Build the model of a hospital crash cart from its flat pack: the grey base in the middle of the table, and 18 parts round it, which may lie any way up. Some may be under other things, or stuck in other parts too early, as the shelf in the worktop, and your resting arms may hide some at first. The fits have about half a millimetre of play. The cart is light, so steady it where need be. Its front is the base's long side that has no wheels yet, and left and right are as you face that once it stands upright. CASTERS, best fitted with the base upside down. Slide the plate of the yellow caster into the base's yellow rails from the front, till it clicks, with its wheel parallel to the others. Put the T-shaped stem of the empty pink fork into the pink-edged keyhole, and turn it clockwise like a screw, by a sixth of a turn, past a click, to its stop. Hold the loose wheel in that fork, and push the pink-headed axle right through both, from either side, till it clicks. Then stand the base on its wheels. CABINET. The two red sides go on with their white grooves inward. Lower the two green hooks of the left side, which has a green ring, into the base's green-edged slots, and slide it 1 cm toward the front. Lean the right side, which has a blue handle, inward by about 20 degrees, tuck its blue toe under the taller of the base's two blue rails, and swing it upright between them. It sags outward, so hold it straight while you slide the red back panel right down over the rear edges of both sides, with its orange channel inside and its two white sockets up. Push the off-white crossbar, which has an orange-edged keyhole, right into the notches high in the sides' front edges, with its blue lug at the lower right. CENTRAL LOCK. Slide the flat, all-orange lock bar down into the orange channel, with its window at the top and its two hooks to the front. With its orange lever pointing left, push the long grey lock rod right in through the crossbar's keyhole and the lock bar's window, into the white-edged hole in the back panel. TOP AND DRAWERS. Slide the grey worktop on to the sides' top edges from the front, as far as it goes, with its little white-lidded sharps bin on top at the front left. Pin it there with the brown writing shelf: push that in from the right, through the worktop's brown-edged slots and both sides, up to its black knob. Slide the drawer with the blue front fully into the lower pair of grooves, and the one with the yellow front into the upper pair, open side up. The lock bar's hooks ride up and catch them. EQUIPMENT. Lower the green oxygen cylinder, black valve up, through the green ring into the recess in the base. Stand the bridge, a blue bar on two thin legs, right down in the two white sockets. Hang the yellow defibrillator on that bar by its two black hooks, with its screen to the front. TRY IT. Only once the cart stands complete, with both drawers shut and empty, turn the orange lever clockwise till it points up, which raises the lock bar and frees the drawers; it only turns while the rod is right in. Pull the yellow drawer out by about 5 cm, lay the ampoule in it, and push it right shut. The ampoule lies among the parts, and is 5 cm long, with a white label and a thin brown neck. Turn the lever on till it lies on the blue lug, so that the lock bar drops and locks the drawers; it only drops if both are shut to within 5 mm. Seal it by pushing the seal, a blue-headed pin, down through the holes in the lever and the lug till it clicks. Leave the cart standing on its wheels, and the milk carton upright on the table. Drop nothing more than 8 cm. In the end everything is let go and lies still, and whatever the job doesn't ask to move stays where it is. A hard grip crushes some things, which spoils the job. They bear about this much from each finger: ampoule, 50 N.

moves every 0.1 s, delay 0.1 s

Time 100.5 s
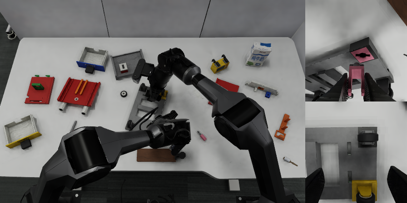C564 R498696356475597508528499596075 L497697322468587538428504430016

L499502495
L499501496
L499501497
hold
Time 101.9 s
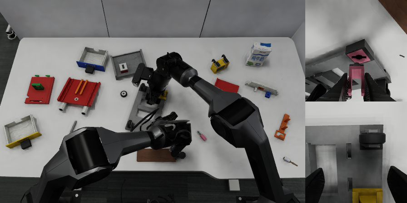C564 R498703356477597506528501596075 L497698321466587537428501431016

R496505505
R495505505
R495505504
R495504504
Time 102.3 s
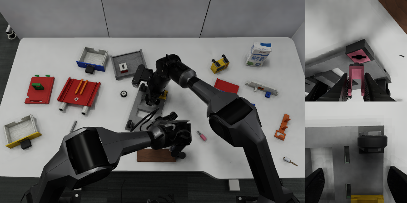C564 R498706357477597506529501596075 L497698321466587537428501431016

R496501504
R496498503
R496496503
R496496503
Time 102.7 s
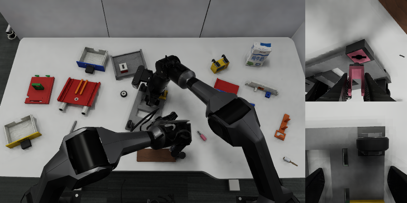C564 R497707357477597506529501596075 L497698321466587537428501431016

R497496503
R497496503
R498497502501500501460
R498498502501500500460
R499499501501500500460
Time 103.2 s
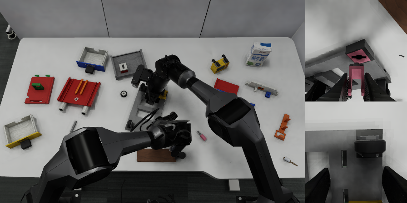C564 R497707357476597507529501596059 L497698321466587537428501431016

R500499501501500500460
R500499501501500500460
R500499501500500500460
hold
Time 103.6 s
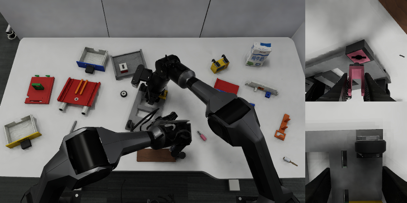C564 R497707358476597507529501596057 L497698321466587537428501431016

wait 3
L499501500
L499502500499500499490
L498503499
L498505499498499499490
L499504500
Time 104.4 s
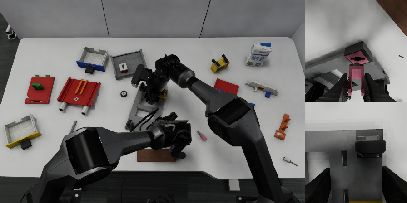C564 R497707358476597507529500596057 L496698321466587536428501430016

L499503501
L499502501
L500502502
L500502502
L500502502
L500501502
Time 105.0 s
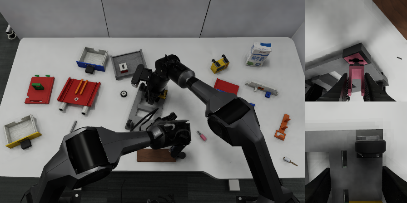C564 R497707358476597507529500596057 L496699321466587535429501430016

hold
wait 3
L499501500
L499502500
L499503500
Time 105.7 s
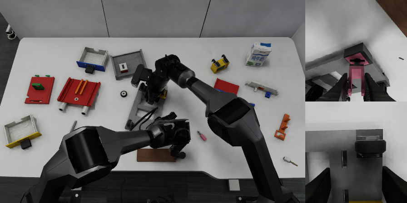C564 R497707358476597507529500596057 L496699321467588535429501430016

L499503500
L500503500
L500503500
L501502499
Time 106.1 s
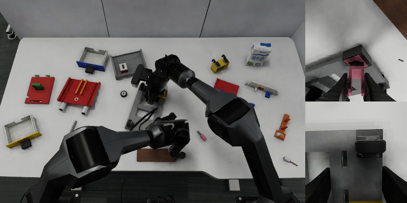C564 R497707358476597507529500596057 L496700321467588535428500430016

L503501498500501500490
L501501498
L499501498
L498501500
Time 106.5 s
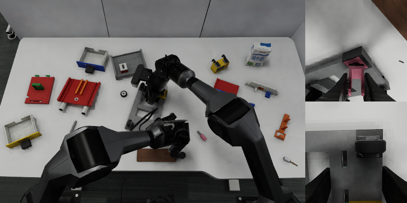C564 R497707358476597507529500596057 L496700321467588535428500430016

L498501502
L500500500
L502499499
L501500500
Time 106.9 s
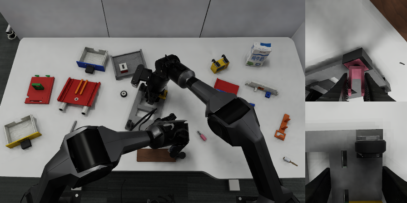C564 R497707358476597507529501596057 L496701321467588534428500431016

hold
L500500500
L500501501501499500490
hold
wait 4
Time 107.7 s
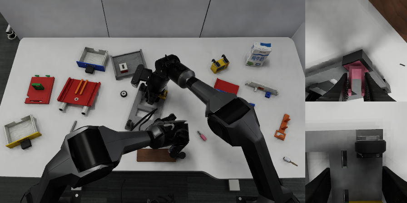C564 R497707358476597507529501596057 L496702321467588534428500430016

L500501500
L499502500
L499503500
L499504499
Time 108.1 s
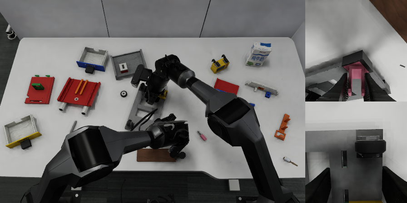C564 R497707358476597507529501596057 L496702321467588534429501430016

L499504499
L499504499
L500503499
L499502500
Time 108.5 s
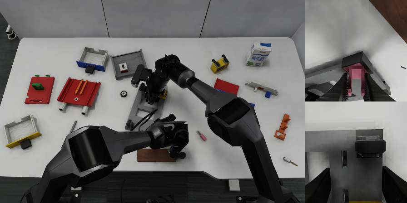C564 R497707358476597507529501596057 L496703321467588535429501430016

hold
L500502499
L499502500
L499502500
L499502499
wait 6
L500501500499507499490
L501501499498514499490
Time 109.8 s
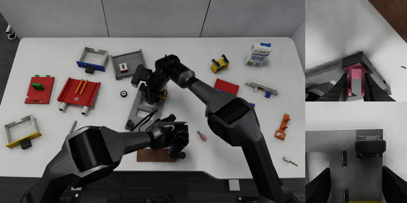C564 R497707358476597507529501596057 L496703321467588535428501431016

L499501500498520499490
L499501501498522499490
L499501500498522500490
L499501500498522500490
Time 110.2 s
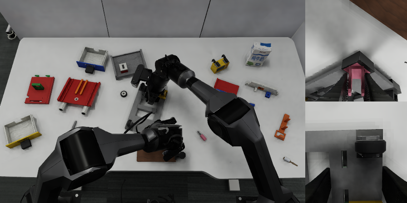C564 R497707358476597507529501596057 L496703321475588540417502444016

L499501500499522500490
L499501500499523500490
L499501500499523500490
L499501500499522500490
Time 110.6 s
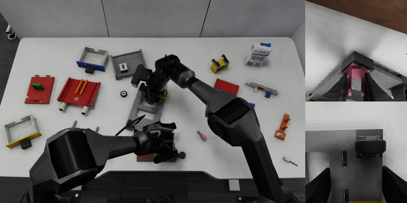C564 R497707358476597507529501596057 L497703321486589544406501467016

L499501500499522500490
L499501500500522501490
L500501499500522501490
L500501499500522501490
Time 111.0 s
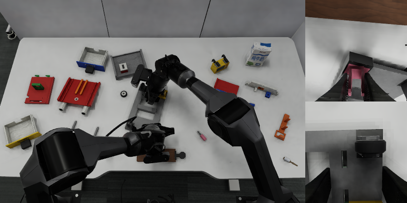C564 R497707358476597507529501596057 L497703321497589546400501491016

L499501499499523500490
L500501499499523500490
L500501499499523500490
L500501499500523501490
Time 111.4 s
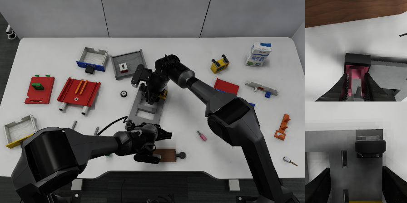C564 R497707358476597507529501596057 L497703321510589545402501519016

L499501499500516501490
L499501499500508501490
L498501500500503501490
L498501500
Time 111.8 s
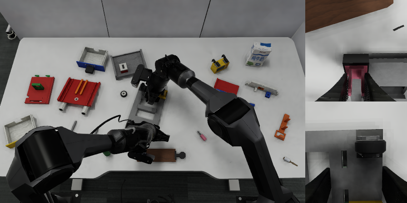C564 R497707358476597507529501596057 L497703321516589543405502533016

L498501500
L498501499
L498501499
L498501500
R500500500500500500519 L498501500500503501514
R500500500500500500519 L498501500500503501512
R500500500500500500516 L498501499500502501510
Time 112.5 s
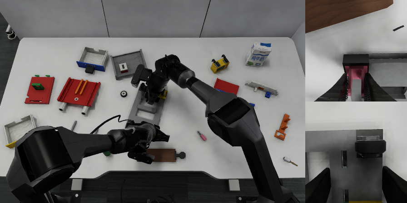C564 R497707358476597507529501596066 L497703321516589542406501534022

L500498502
L500498502
L500498502
L500498501
R503492499 L499492498
R505483499 L499485494
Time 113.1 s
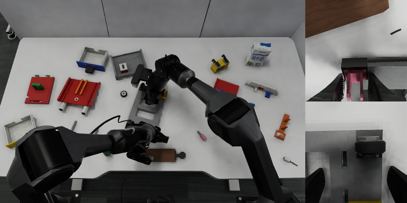C564 R497707358476597507529500596074 L497704320516589542406501535027

R511475496500502500500 L498479493500499498500
R516471492500504499500 L499475493500497496500
R526474487499508499487 L498477496500494493500
R533478483498511498487 L498479499500492491500
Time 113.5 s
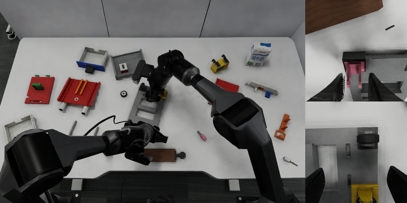C564 R499697356475596508530500595072 L496699319518589542406503534027

R526489488499509498493 L499485500500493493500
R526492488500510499478 L500486503499491492500
R529493485501512499478 L500486504499490490500
R530494484500512499488 L500486505499490489500
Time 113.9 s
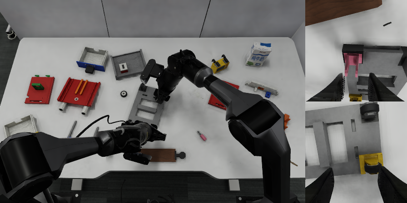C564 R507691350477597509540501592047 L494695319519588543404508528027

R532494482501512499489 L501485505499489487500
R533496479501512499490 L501483506499488486500
R535497476501513499495 L502482506499488485500
R525499484501510500500 L503485504499491489500
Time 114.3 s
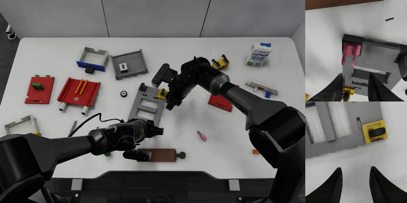C564 R516688342479597511551501586032 L493692321524587544403518517027

R525501483501509500500 L503485504499491488506
R527502480501510500500 L502484505499490487506
R532503474501511500500 L501481506499488485500
R524503482501509499500 L502484505499491488500
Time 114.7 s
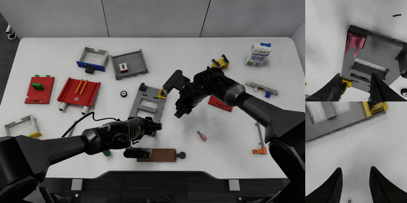C564 R524686335480597514560501580031 L493690322528585545404527508032

R524504481501508499500 L502484504499491488500
R526505478501509500500 L502483504499490487500
R531507472501510500500 L501481505499488485500
R523506480501508500500 L502484505500491488500
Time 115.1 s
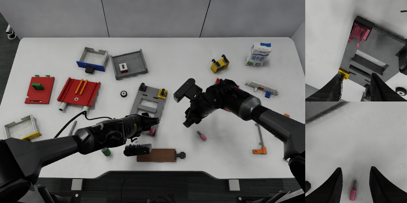C564 R532686327481597516567501574031 L492687324532582547407537498032

R522508480501508500500 L502483505500492488507
R524510477501508500500 L501481505500491487507
R529512471500509500500 L500479506499490485500
R521510479500507499500 L501483504500492488500
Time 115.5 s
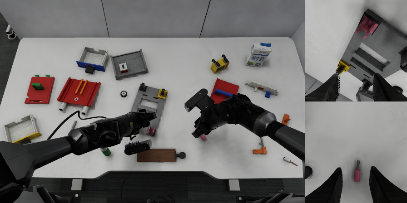C564 R539687318482597518573501568031 L491683325536579549412546488038

R516520485501506499500 L501482505499492487500
R513531488501506500500 L500480505499489485500
R512534489501505500500 L500479506499490485500
R508524493501503500500 L498478506498487482506
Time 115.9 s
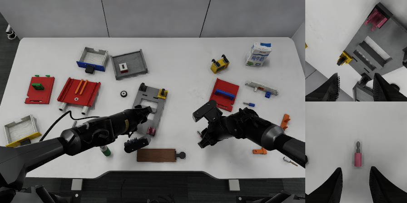C564 R544692312483597519577501563031 L490680326539577551418554481038

R505514497 L497477507498487480506
R503508499 L497477508496484478500
R503507499 L497477508496484477500
R503507499 L496479509495483477500
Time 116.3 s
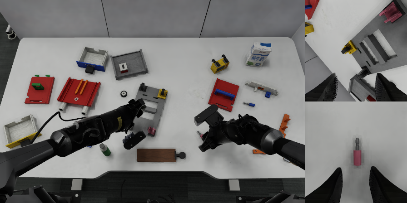C564 R545696311483596521579500562031 L487675329544571555434567467044

R503507499 L496481509495483476500
R502505499 L495483509494484477500
R502503499 L495484510494484477500
R501502499 L495486511493484477500
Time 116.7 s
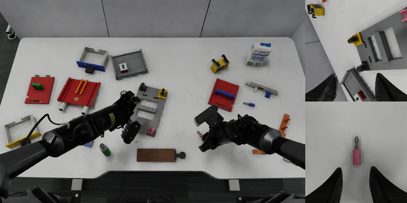C564 R546697311483596521579500561031 L484673332548566559456575451044

L495487511492484477500
L495490511492484478500
L495493511492485479500
L495497512491485479500
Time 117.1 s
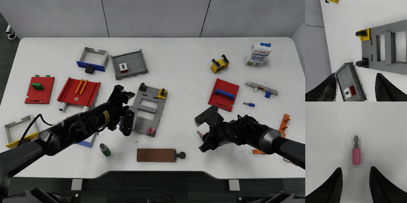C564 R546698311484597520579500561031 L481671335550561562481577439044

L495501512489484479500
L494505512488484479500
L494507512488484480500
L493509513488485481500
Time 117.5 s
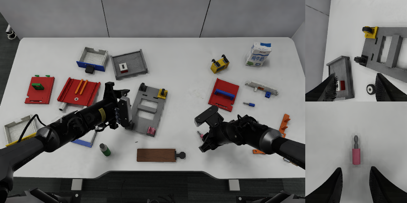C564 R546698311484597520579500561031 L478673339550559563507570429044

L493511513488485481500
L493513513488485481500
L493514512488485482500
L492514512488484481500
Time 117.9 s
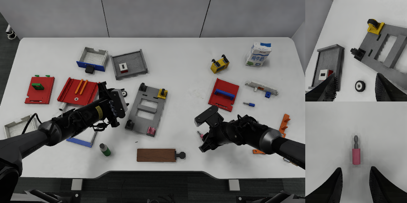C564 R546698311484597520579500561031 L474679342550560563530556423044

L491514512488484481500
L490514512488484481500
L489514512488484481500
L489514511488484481500
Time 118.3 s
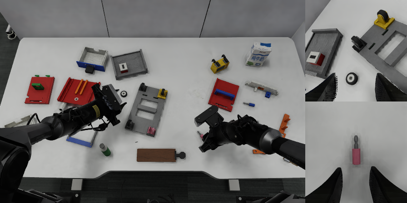C564 R546698311484597520579500561031 L470686345549561563551538423044

L490514510489484482500
L490514509489484482500
L489514509489484482500
L493507508493488486500
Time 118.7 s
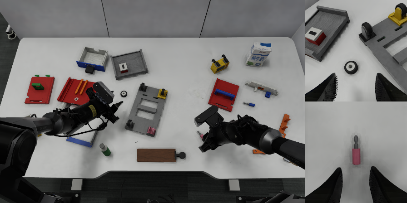C564 R546698311484597520579500561031 L466692348548562562569517430044

L499505510496492490500
L505505511499495493500
L507505514500496494500
L507501516501496495500
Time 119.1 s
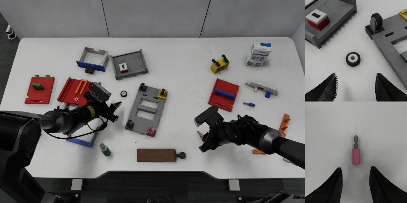C564 R546698311484597520579500561031 L464697348547563562576507435044

L508498515502497495500
L508498514502498495500
L508498513502498495500
L509498513502498496500
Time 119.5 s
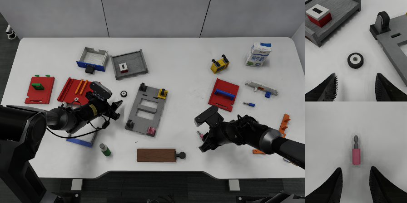C564 R546698311484597520579500561031 L464700351547562562578503438044

L508497512502498496500
L507495510502499496500
L506493509502499497500
L506491508502499497500
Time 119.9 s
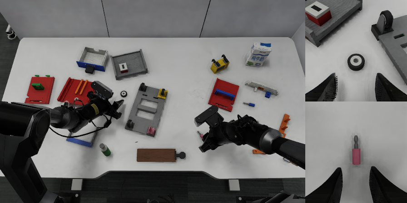C564 R546698311484597520579500561031 L465702352547562562579502439044

L506492507503500497500
L505492506502500498500
L505492506502500498500
L505493505
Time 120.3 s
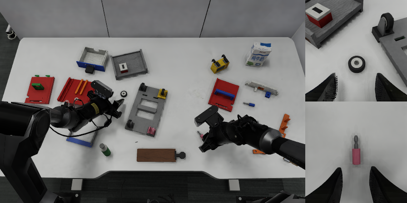C564 R546698311484597520579500561031 L466701353547562563579501439044

L504495504
L502497502
L501498501
hold
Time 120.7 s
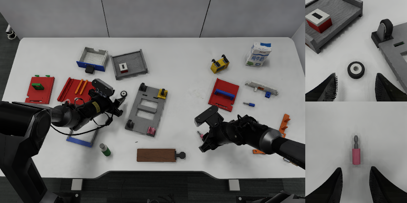C564 R546698311484597520579500561031 L467700354548561563579501439044

hold
R499507502 L503503506
R497513503 L506506510501499499500
R497517504 L508509512
R497512503 L505509508
R498510502 L504509507
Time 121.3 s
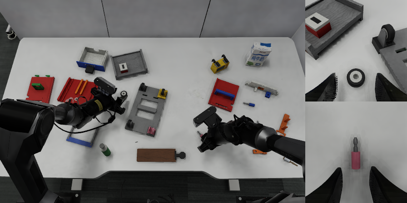C564 R546702312484597520579500561031 L469701357548559564580500440044

R498508502 L503508506
R498509502 L503509506
R498509502 L503509506
R498509502 L503509506500499501500
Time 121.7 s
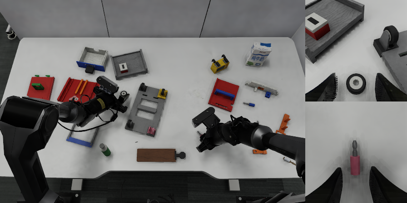C564 R545704312484597520579500561031 L470703359548559564580500440044

R498509502 L504508506
R498507501 L502507504
R498504501 L500506502
R499502500 L499505500
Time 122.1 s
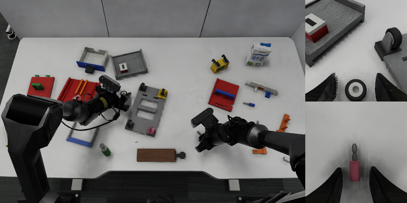C564 R545707313484597521579500561031 L472704361548559565580500440044

L499505500
L499504500
L499504500
L499502500
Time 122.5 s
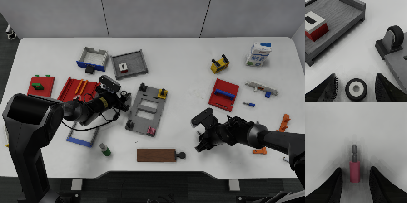C564 R545707313484597521579500561031 L471705361548559565580501440044

hold
hold
hold
R500500500500500500469 L500500500500500500460
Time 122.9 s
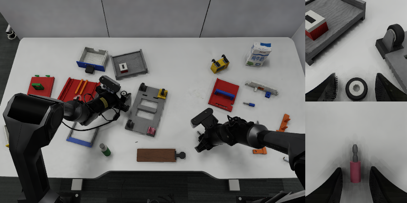C564 R545707313484597521579500561031 L471705361547560565580501440044

R500500500500500500469 L500500500500500499460
R500500500500500500483 L500500500500500500471
R500500500500500500490 L499502499499500500491
R500500500500500500490 L499502499
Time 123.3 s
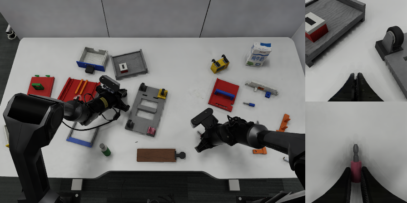C564 R545707313484597521579500561011 L472705361548559565580501440000

R500500500500500500490 L499502499
L499501499
L499495499
L500489499
L499481499
L499473501500499500500
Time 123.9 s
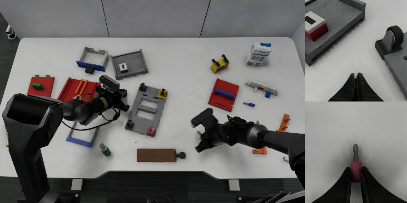C564 R545707313484597521579500561011 L471704361548560564580500440000

L496469504499494498500
L493469507498490497500
L491473510496486495500
L490475512495483494500
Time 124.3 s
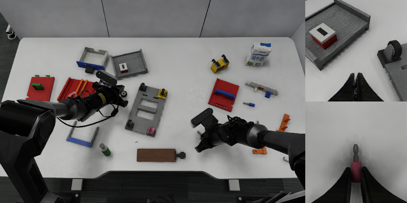C564 R545707313484597521579500561011 L470697362544561566584498445000

L490479511493481492500
L490481509492479491500
L491485505491479490500
L492488503490479489500
